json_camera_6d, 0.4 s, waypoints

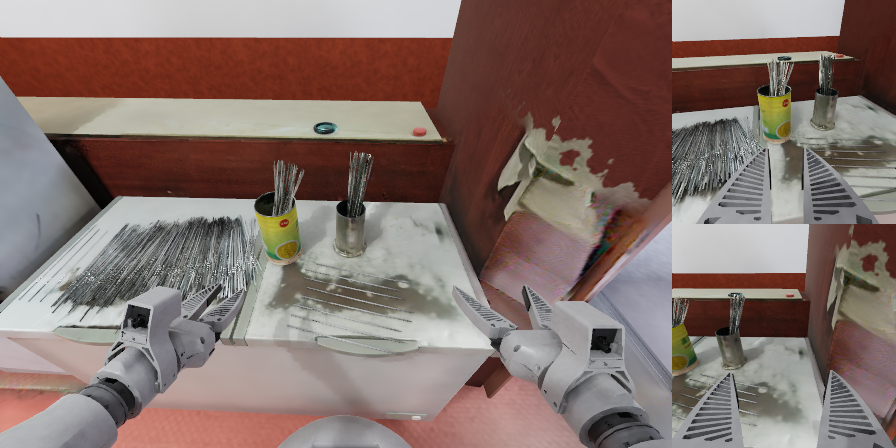R 287 126 501, 0 -36 93, 100 -1 0, 119. L -214 136 538, 17 -26 95, 98 15 -14, 42. Base. Camera 715, 0 -74 -67
{"right": {"position": [0.287, 0.126, 0.501], "rotation": [-0.006, -0.935, -0.355, 1.000, -0.006, -0.002], "gripper": 0.119}, "left": {"position": [-0.214, 0.136, 0.538], "rotation": [0.106, -0.954, -0.279, 0.979, 0.149, -0.137], "gripper": 0.042}, "base": [0.000, 0.000, 0.000]}

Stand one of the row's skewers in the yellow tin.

{"right": {"position": [0.287, 0.126, 0.501], "rotation": [-0.006, -0.935, -0.355, 1.000, -0.006, -0.002], "gripper": 0.119}, "left": {"position": [-0.144, 0.129, 0.593], "rotation": [0.318, -0.921, -0.225, 0.821, 0.386, -0.420], "gripper": 0.020}, "base": [0.000, 0.000, 0.000]}
